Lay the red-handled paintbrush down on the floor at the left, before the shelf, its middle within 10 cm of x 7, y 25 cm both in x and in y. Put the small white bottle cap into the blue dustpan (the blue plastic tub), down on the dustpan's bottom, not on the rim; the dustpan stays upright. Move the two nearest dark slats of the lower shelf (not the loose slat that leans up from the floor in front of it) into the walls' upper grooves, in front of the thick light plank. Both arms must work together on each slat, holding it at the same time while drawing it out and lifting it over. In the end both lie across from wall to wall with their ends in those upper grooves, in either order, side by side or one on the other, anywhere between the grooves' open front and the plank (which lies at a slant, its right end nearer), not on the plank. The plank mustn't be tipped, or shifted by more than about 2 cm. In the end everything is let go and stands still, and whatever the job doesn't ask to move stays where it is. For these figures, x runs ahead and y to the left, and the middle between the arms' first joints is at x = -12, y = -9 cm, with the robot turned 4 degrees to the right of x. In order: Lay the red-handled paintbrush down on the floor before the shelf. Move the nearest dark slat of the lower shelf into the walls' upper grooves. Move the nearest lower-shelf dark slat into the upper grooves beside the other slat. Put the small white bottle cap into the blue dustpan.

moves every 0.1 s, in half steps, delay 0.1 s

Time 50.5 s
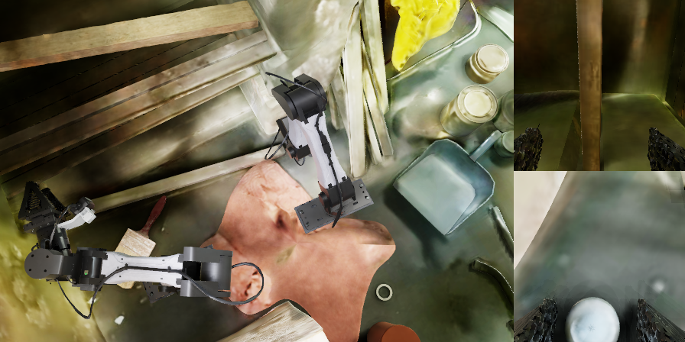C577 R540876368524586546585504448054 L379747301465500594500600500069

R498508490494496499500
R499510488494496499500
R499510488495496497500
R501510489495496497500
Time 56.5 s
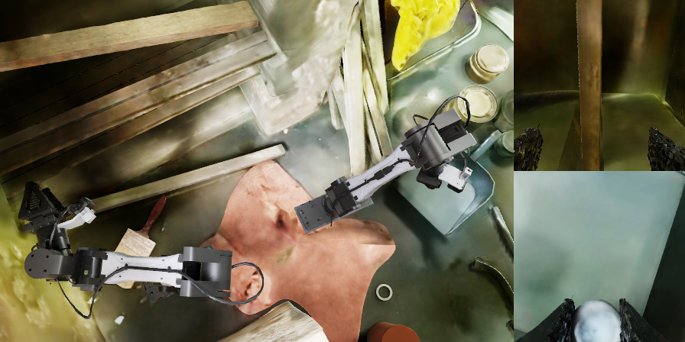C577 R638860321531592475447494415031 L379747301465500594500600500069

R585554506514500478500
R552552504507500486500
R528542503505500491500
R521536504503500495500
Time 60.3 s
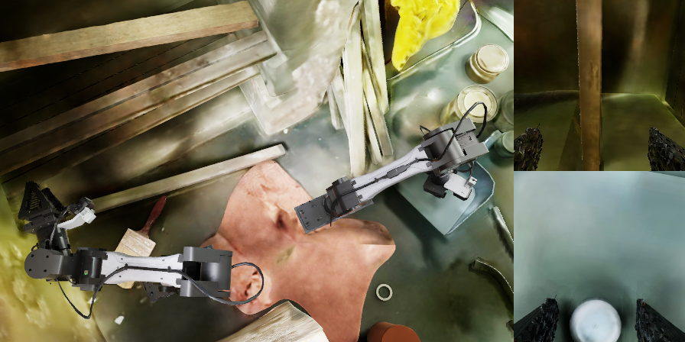C577 R648874320538590478446502416052 L379747301465500594500600500069

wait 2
R487492495497500505500
R475484492497500510500
R466462487495500513500
R459448483495498518500
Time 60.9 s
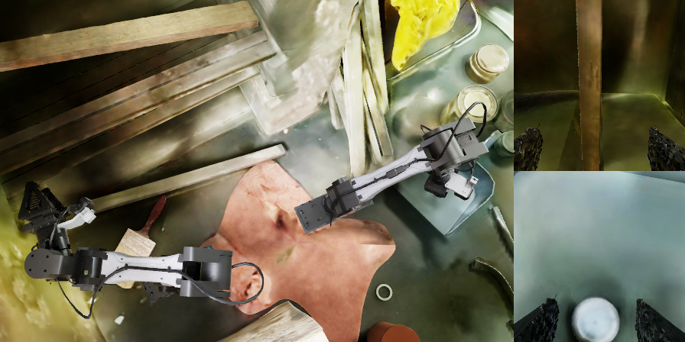C577 R648871320538590477446502416052 L379747301465500594501600500069

R453416478496498516500
R449390473497498514500
R452388475499498511500
R463398481500496509500
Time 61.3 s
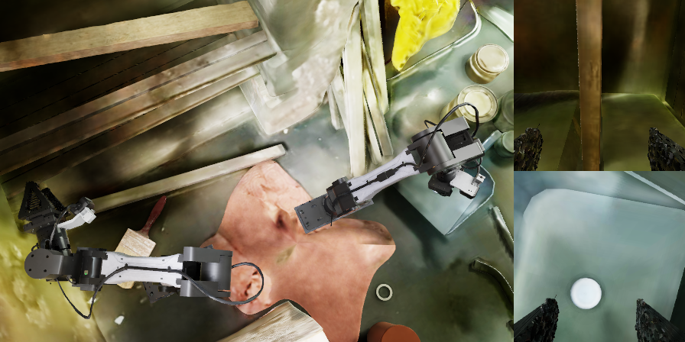C577 R646854318537590477445502417052 L379747301465500594501600500069

R469438486500496509500
R468472488498494512500
R477504492496496512500
R488516498496496507500
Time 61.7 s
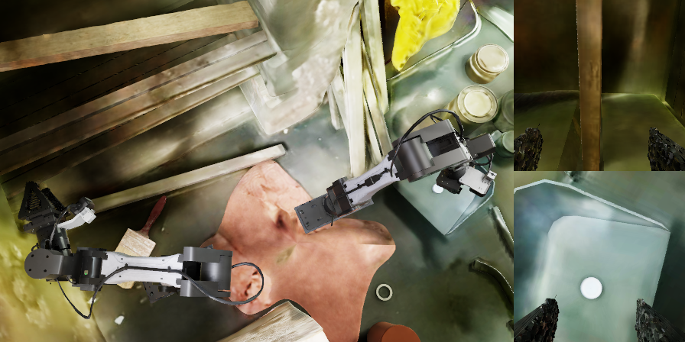C577 R646839317540589478444505417052 L379747301465500594501600500069

R491518500497496505500
R492518498497496505500
R492518498497496505500
R492518498497496505500
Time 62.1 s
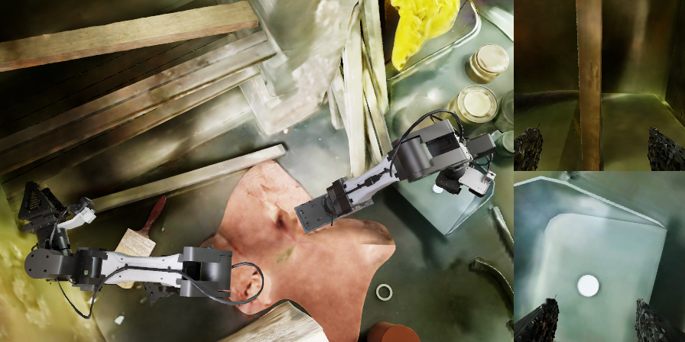C577 R645839316539589478444504417052 L379747301465500594501600500069

R491518500497496505500
R491518500497496505500
R492518498497496505500
R492518498497496505500
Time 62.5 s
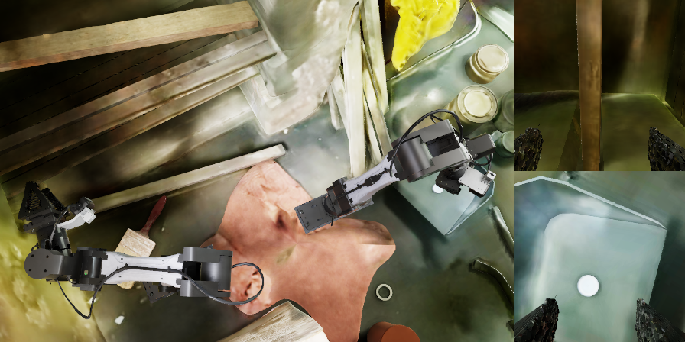C577 R645839316539589478444504417052 L379747301465500594501600500069

R491518500497496505500
R492518498497496505500
R491518500497496505500
R491518500497496505500
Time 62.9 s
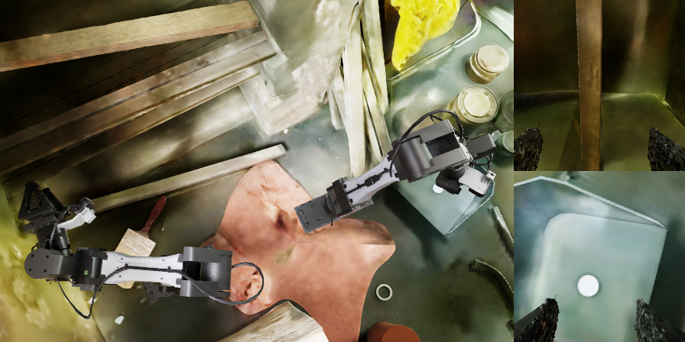C577 R645839316539589478444504417052 L379747301465500594501600500069

R492518498497496505500
R492518498497496505500
R491518500497496505500
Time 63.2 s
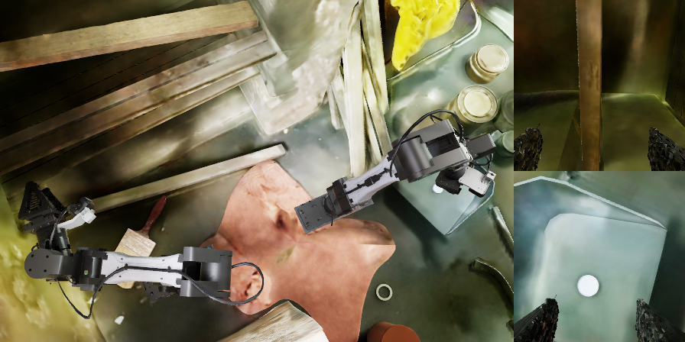C577 R645839316539589478444504417052 L379747301465500594501600500069

R491518500497496505500
R492518498497496505500
R492518498497496505500
R492518498497496505500
R492518498497496505500
R491518500497496505500
R491518500497496505500
R492518498497496505500
done
